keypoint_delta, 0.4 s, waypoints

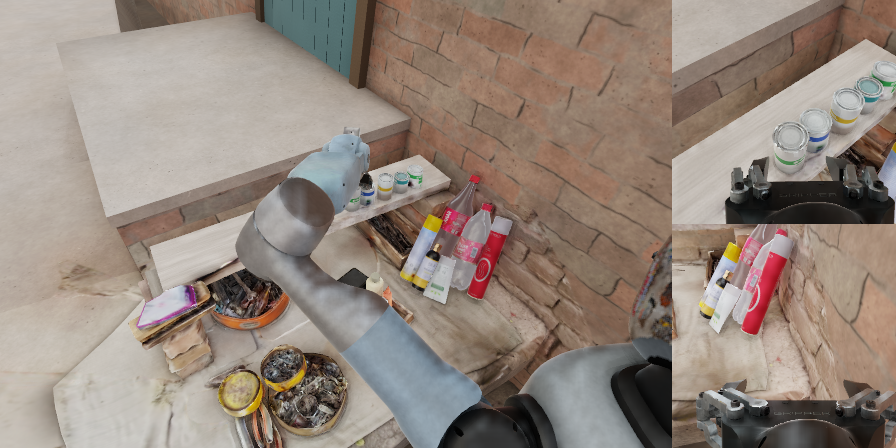R 690 867 502, -27 58 77, 94 0 33, 104. L 57 698 879, 10 77 63, 99 0 -16, 63. Camera 1099, 1 69 72, 100 -1 0

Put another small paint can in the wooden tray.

L495495507502501500492499501
